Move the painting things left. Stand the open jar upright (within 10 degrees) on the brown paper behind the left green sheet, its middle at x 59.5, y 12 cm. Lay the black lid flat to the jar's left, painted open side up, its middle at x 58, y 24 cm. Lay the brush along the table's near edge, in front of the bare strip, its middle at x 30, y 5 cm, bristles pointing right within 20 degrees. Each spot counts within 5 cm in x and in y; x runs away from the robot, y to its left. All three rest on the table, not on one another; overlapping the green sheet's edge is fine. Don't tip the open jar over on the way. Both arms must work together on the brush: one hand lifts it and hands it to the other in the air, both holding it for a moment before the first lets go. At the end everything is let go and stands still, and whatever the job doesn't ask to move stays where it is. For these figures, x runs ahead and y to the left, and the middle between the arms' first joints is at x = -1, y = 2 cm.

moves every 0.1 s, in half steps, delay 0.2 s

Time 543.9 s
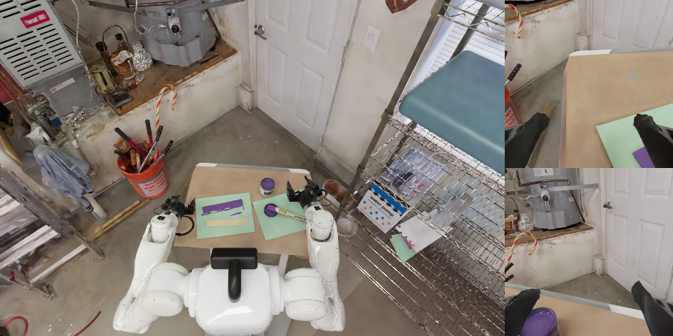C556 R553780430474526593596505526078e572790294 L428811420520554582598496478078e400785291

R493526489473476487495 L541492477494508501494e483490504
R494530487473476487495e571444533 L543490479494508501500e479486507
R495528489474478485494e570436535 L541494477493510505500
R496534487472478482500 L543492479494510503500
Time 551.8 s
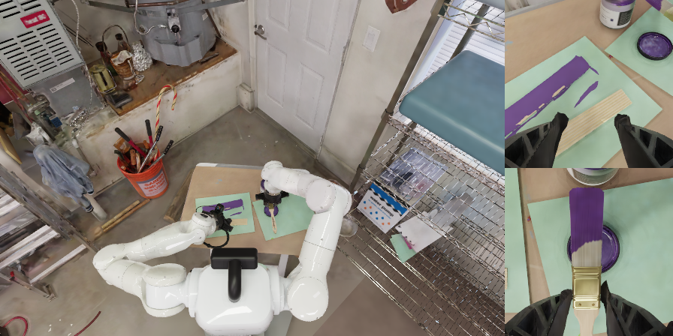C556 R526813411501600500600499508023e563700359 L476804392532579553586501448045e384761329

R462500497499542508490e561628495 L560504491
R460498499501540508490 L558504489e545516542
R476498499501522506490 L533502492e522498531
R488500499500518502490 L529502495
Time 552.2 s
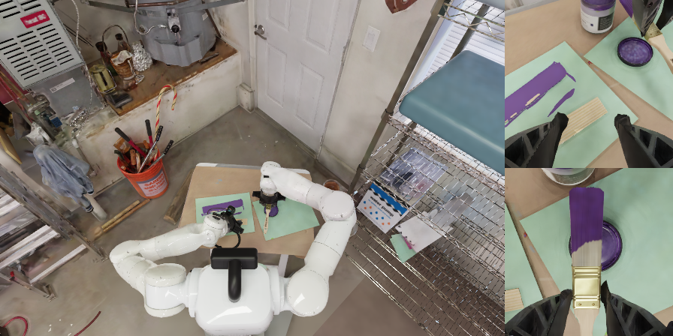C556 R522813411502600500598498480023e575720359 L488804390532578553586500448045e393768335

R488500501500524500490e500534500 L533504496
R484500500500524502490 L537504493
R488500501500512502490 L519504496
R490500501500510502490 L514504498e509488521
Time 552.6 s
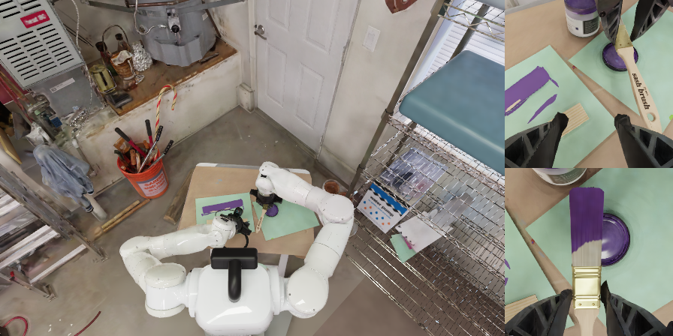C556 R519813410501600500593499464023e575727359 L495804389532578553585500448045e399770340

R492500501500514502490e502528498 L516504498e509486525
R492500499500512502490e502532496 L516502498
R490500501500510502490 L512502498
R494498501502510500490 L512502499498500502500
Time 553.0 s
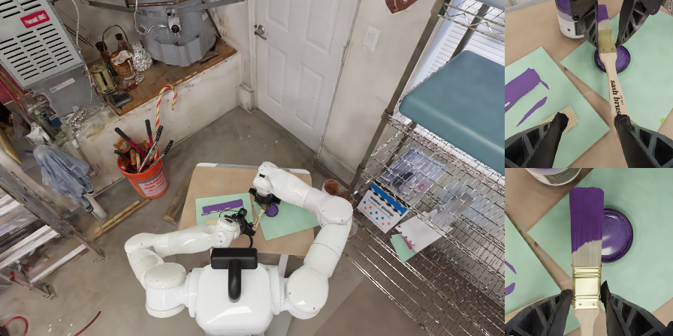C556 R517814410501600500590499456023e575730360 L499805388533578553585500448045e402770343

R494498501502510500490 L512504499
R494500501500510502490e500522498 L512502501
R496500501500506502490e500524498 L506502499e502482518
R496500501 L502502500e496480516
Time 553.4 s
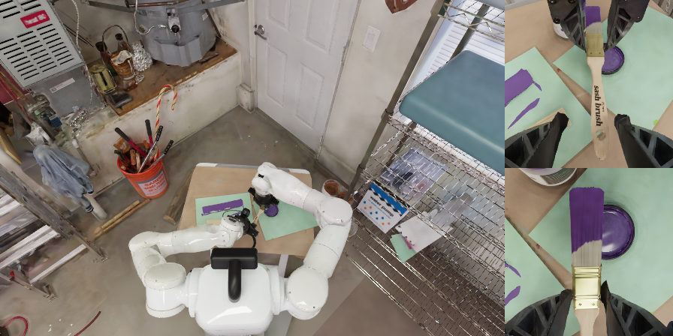C556 R516814410501600500586499449023e574732359 L501805388533579552585499448045e405771345

L498502504
L496504501
L496502501
L498502502
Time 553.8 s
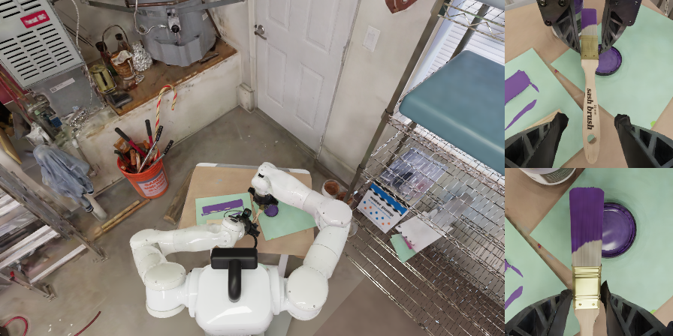C556 R516814410500600500585500448023e574734359 L502805387533579552585499448045e405769347

L498502502
hold
hold
hold
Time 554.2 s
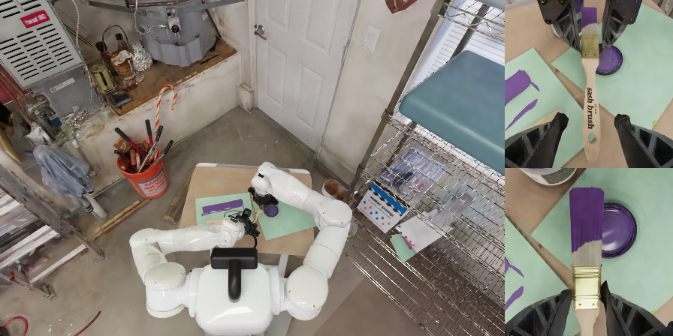C556 R516814410500600500585500448023e574734359 L502805388532579552585500448045e405769347

hold
L505516509
L510528515
L511526511
L509522509
L509518509
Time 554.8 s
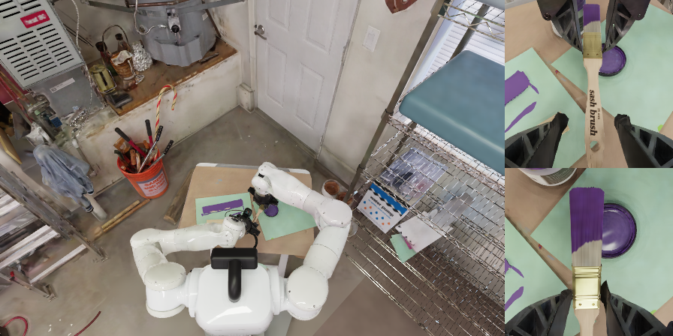C556 R516814410500600500585500448023e574734359 L503808390532579552585500448045e406769347

L507516507
L507514507
L507514507
L505512505
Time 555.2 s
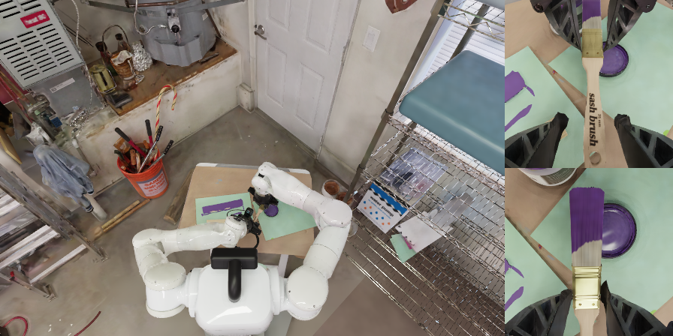C556 R516814410500600500585500448023e574734359 L504811392532579552585500448045e407770347

L505512505502500500500e501494506
L505510505e501494506
L504504502500502500460
L504500499500502500460
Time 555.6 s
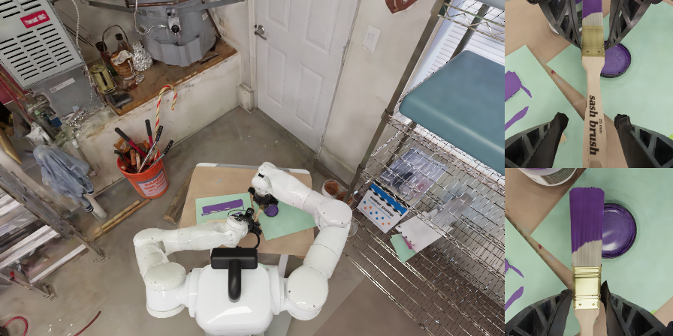C556 R516814410500600500585500448023e574734359 L505814393532579553586500448045e408770348

L500498500500500500470
L500498500500500500483
L500498500500500500483
L500500500500500500483
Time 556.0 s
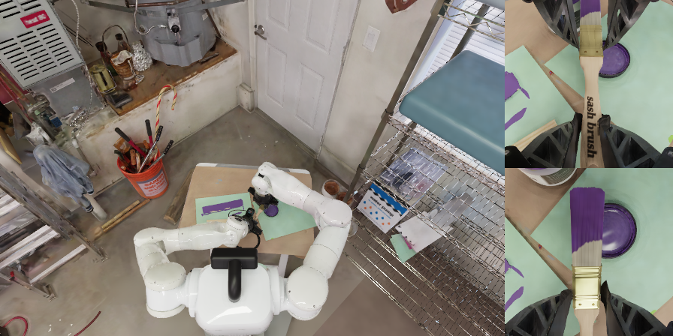C556 R516814410500600500585500448023e574734359 L506814393532579552585500448018e408770348

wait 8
R500500500500500500523
R500500500500500500523
R500500500500500500519
hold
hold
hold
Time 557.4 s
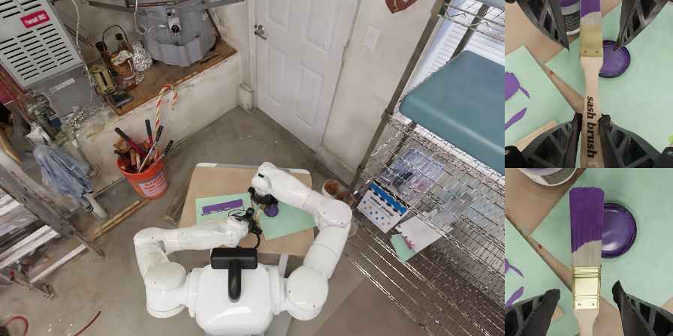C556 R516814410500600500585500448044e575734359 L506814393532579552585500448018e408770348

hold
R500480500
R500458500
R499444506504496499500
R501442510508490497500
R506466517515482494500e506492497 L487504492500512500490
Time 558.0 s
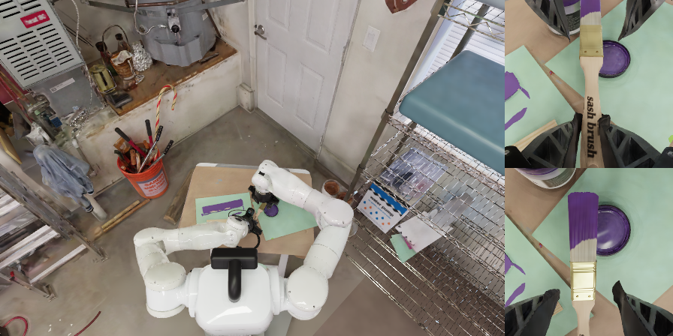C556 R517809410501600500585499448045e575733359 L506814393532579552585500448018e407769348

R511490524519476492500e509498495 L471508486500524500490
R510508517517476492540 L458510485500530502490
R514510520519476490540 L458510481498534504490
R513510522521474493526 L454512482498534504490
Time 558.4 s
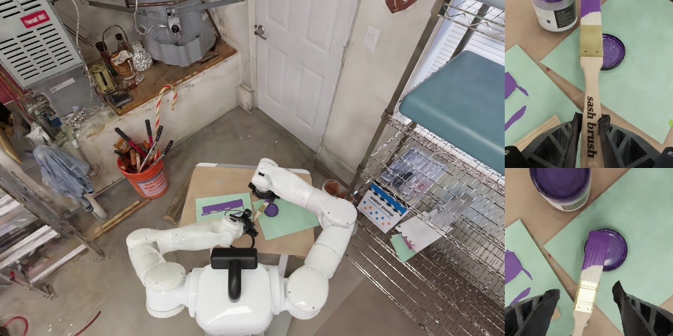C556 R519803415505599512592500460052e577730358 L502816391539579548578500438018e401766346

R512510520521474495507 L454512482500532502490
R512512520521474495500e522486487 L452512482500532502490
R512514518519474494500e522486485 L454512480500534504490
R516510518521476495500 L454512482500534504490
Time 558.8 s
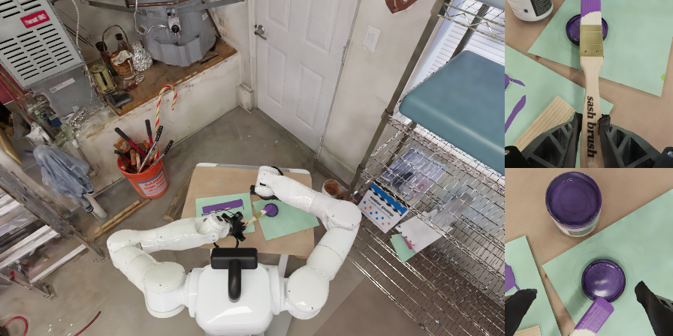C556 R522805420506595529597501477084e581730356 L494818387549580536559500420018e389757341

R514510520520476498500 L454514482498534504490
R512514518520474500500 L451514486500532504490
R514516516520474498500 L453514486500532502490
R512516514518474500500 L454514484500532502490
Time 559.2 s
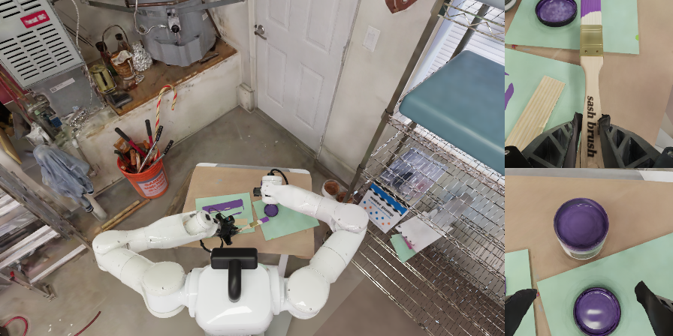C556 R525806426502589545600500496084e586729352 L485820382555581521536500407018e382748336

R512514516520476502500 L452514484500532504490
R514514516518478502500 L456522484500530504490
R509516511514480502500 L463526489500524502490
R509512509512486501500 L471524490498518502490
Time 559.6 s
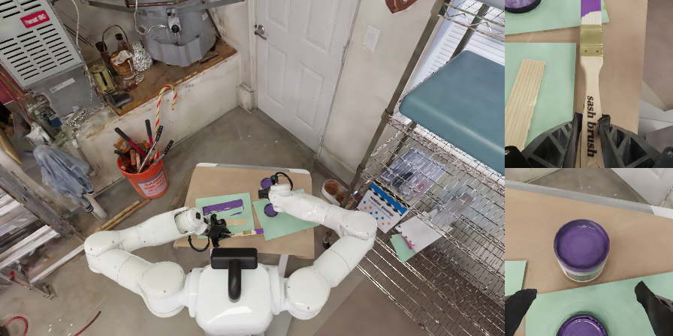C556 R527808431492580559599500514084e592731346 L476823378557582507511500401018e378743334

R509510505510490503500 L482522496500510502490
R505508505506490503500 L492522501
R504508502504492500500 L498520498
R503506504504494500500 L498518498498502500490
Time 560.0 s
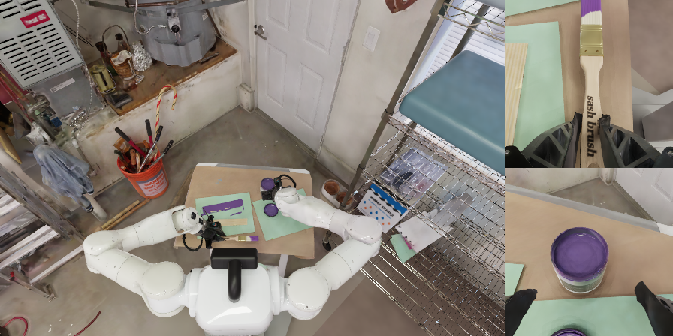C556 R529810433484575564597500525084e596732342 L471828377557582500500501400018e378742333

R504506502504494502500 L498516498
R504504502504494502500 L498516498
R504506502504496500500 L498516498500502500490
R502506502504496500500 L498512498
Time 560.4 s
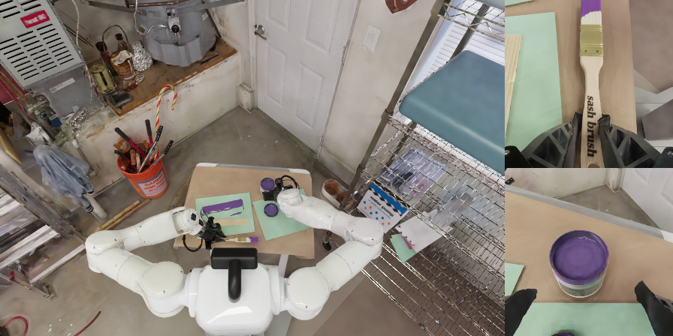C556 R530810434480572566596500530084e597732341 L471831377557582499499500400018e379743334

R500504500 L500506498
hold
hold
hold
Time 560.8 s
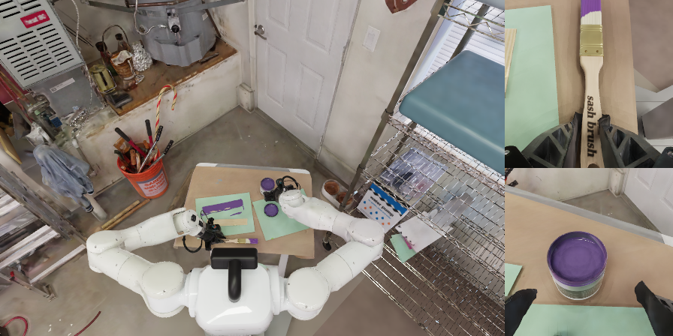C556 R530811435478571567595499532084e597732340 L471833376557582499498500400018e379744334

hold
R491508507 L500502500500500500524
R484516514 L500500500500500500524
R477522519 L500500500500500500518
R477524523
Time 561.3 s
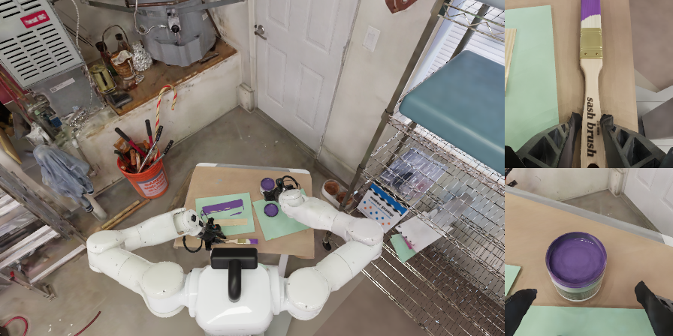C556 R529812436478571567595499532084e596733341 L471833376557582499498500400029e379744334

R479528526 L492482499
R481530526500500502500 L484464500
R487528525 L479456504
R491522521 L481458504
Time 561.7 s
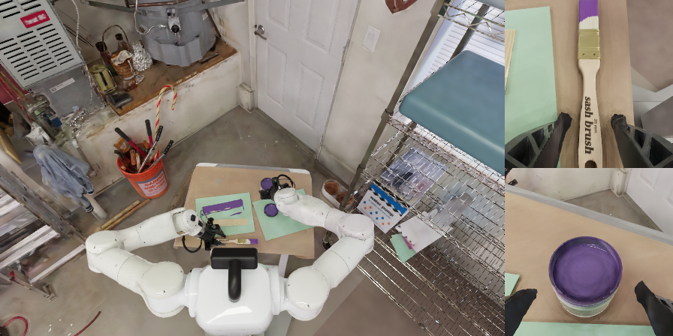C556 R525817441478571567595500532084e591735346 L470831376557582498498500400040e378743333

R494518517 L486464502
R495512509 L492478503
R495510507 L494482501
R493510509 L492480501
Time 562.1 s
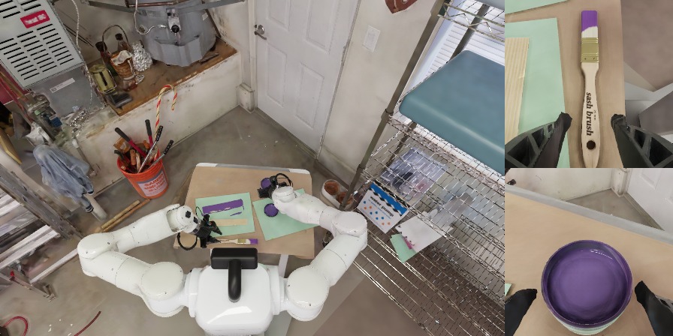C556 R524821445478570567595500531084e588738349 L466824376557582499498500400040e376740330

R493510507 L492480503
R495510507 L494484501
R495510507 L494484501
R495508505 L494484501
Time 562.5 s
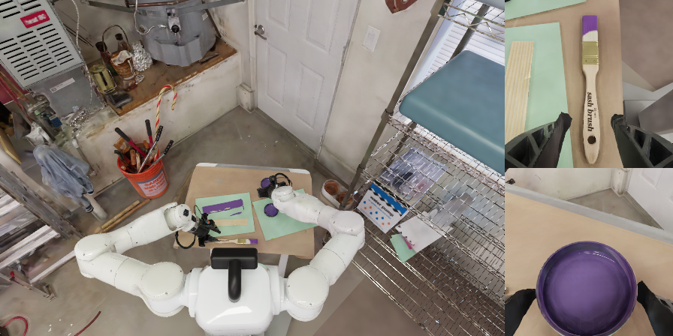C556 R523823447478570567595500531084e586739350 L465821376557582499498500400040e375738328

R493508505 L492484501
R494506503500500500460 L496490500
R496502501500498500460 L498496502
R498500500500498500460
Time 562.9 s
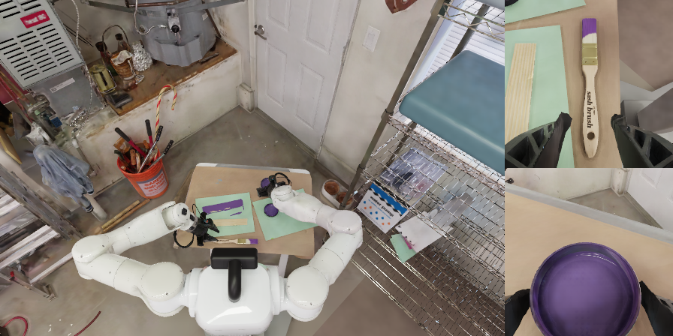C556 R523824448478570567595500531078e585740351 L464818376557582499498500400040e374737327

R498500500498500500460
R498502500498500500460
R498500500e500508496
hold
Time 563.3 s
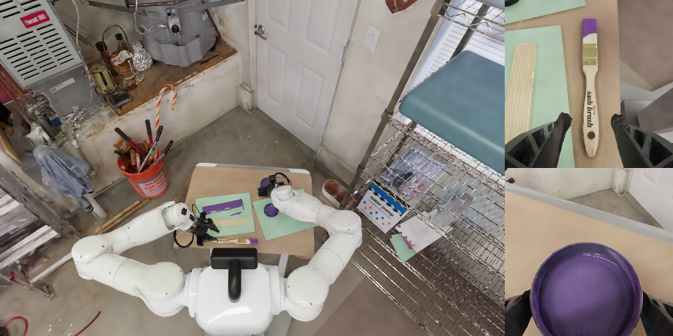C556 R523825448477571567595500532073e584740351 L464818376557582499498500400040e374737327

hold
hold
hold
R494478499
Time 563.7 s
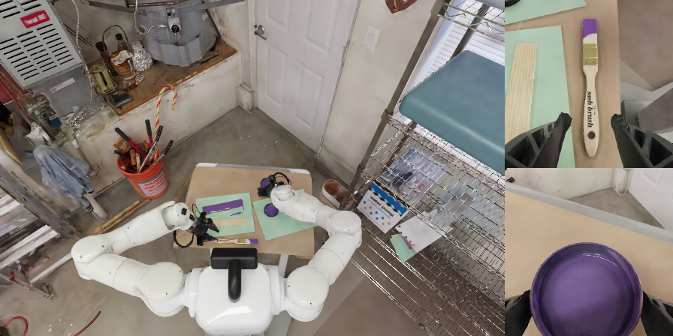C556 R523825448477571567595500532073e585740351 L464818376557582499498500400040e374737327

R488454499
R463450507504496502490
R440460515504494502490
R426482511502492500490
R424486513504494500490
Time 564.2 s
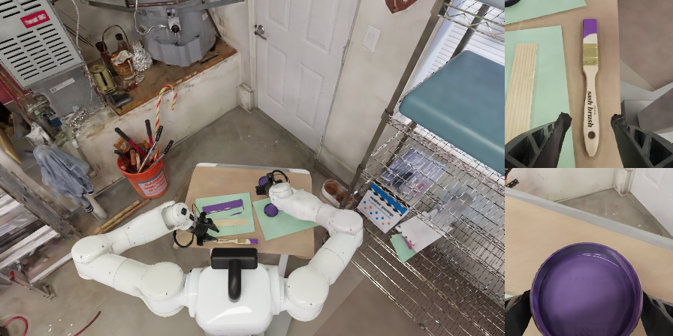C556 R518819447476572566594501533073e584739352 L464818377557582499498500400040e374737327

R430488514502494500490e461520519
R426492511502494502490e459524519
R428492513502494502490
R428492511502494500490
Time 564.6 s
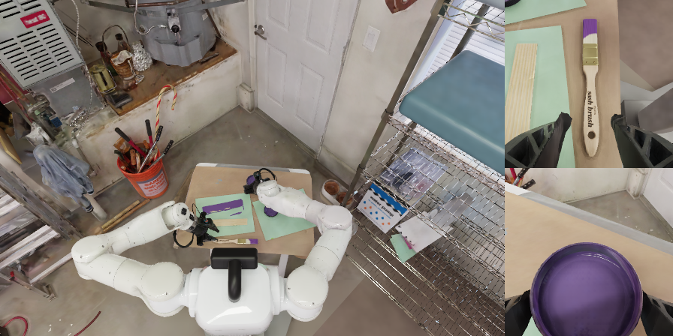C556 R503818448473572564592500538073e576741357 L464818377557582499498500400040e374737327

R428490511502494500490
R426492509502494502490
R428494509502494502490
R430494510502494500490
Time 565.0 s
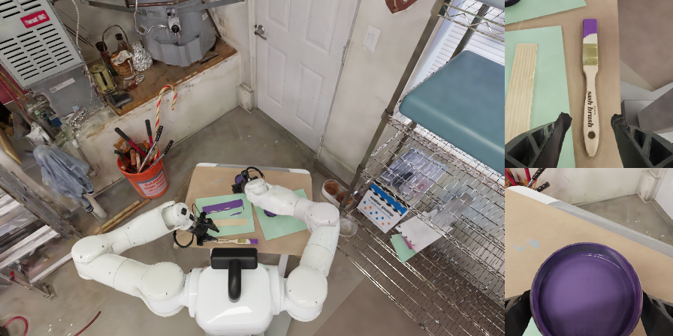C556 R488818450470571563591500543073e566743361 L464818377557582499498500400040e374737327

R457494509e469516504
R463496507e474518501
R463502509500498502490
R453498506
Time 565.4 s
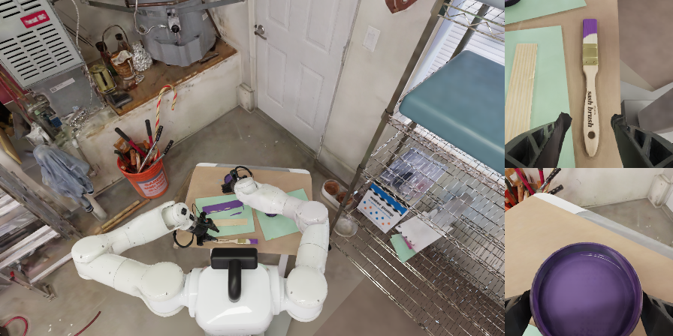C556 R477818450468571562589500546073e558745363 L464818377557582499498500400040e374737327

R475496509
R489506507
R493514505
R492516503
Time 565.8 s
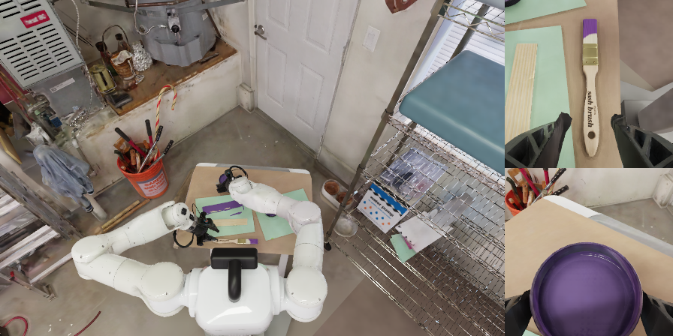C556 R470819451467571561588501547073e552747364 L464818377557582499498500400040e374737327

R492512503502498500490
R494508503
R496508503
R494510503
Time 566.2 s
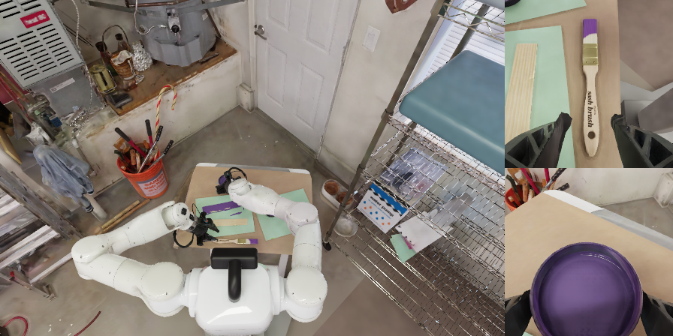C556 R469823451466571561588500548073e550748364 L464818377557582499498500400040e374737327

R494508503
R496502503
hold
hold
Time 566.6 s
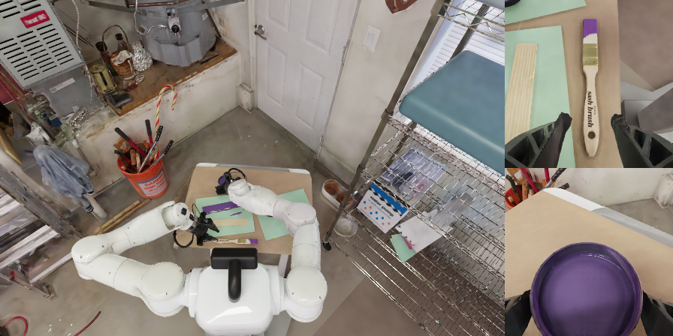C556 R469824452466571562588500548073e549749364 L464818377557582499498500400040e374737327

hold
R498502500500500500514
R498502500500500500513
R498500498500500500511
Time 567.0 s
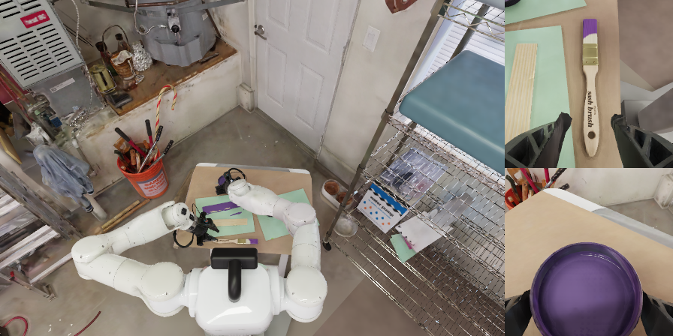C556 R469825452466571562588500548073e549749364 L464818377557582499498500400040e374737327

hold
hold
hold
hold
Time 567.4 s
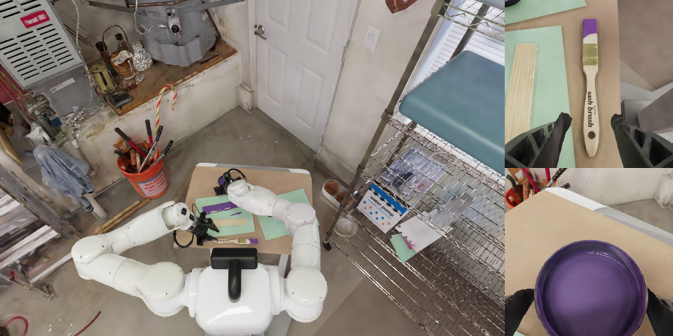C556 R468825451466571562588500548084e549749364 L464818377557582499498500400040e374737327

R510482487
R518464472
R519452462
R518448456
R527452457
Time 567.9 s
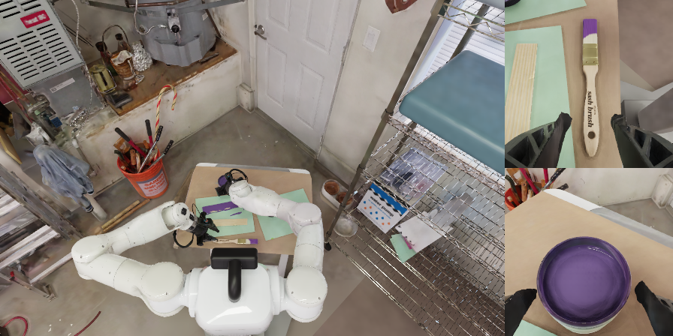C556 R471820448467571562588500547084e555748363 L464818377557582499498500400040e374737327

R539456460
R552468472502502502500
R559478479502504502500e562502471
R566486484502506502500e558506467
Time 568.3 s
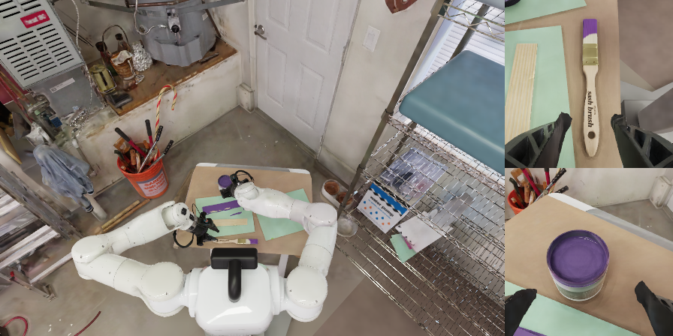C556 R479812440467571563588500547084e567744360 L464818377557582499498500400040e374737327

R566490484
R566490486500504500500
R566488486502506500500
R566486486502506502500 L521500513500492502540
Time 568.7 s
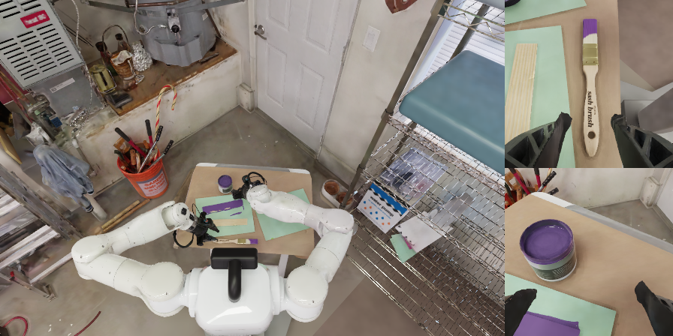C556 R493809437468570564590500544084e579743354 L464818377557582499498500400040e374737327

R566488486502506502500 L543500525500482504540
R566486488 L561500528499478506530
R566486488502504500500e544498455 L563500528499476506512
R570486488502506500500e542500453 L565500530499476506500
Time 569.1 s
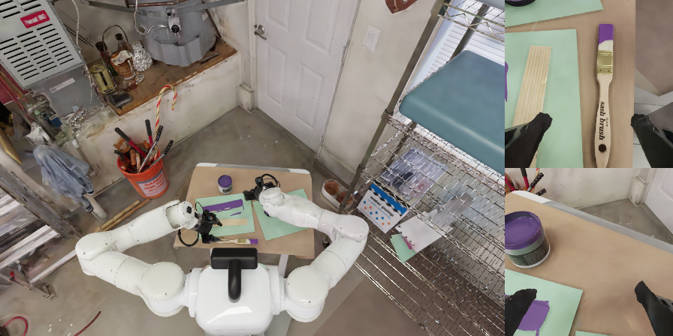C556 R507806434470569567592501540084e590741346 L469818381554584504508500400077e376739331

R566490484500506502500 L565500530499476506500
R566490486502504500500 L565500532499474506500
R566490486502504500500 L562502534499474506500
R568490484502506500500 L565502532497474506500
